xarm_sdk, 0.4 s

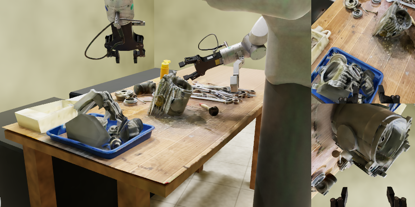R 372 -123 135, 83 44 -35, -4 66 75, 69. L 361 273 243, 31 -59 -74, -88 -47 0, 36. Camera -85 950 373, 45 -84 -30, -88 -47 0
right.set_servo_cartesian([372.1, -123.0, 134.8, 114.9, 34.4, 132.9])
right.set_gripper_position(833)
left.set_servo_cartesian([360.7, 272.5, 243.1, 179.8, -41.9, -62.0])
left.set_gripper_position(435)

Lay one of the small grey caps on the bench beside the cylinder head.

right.set_servo_cartesian([392.9, -143.4, 122.9, 113.3, 9.6, 109.6])
right.set_gripper_position(835)
left.set_servo_cartesian([360.0, 272.3, 242.9, 179.6, -42.0, -62.0])
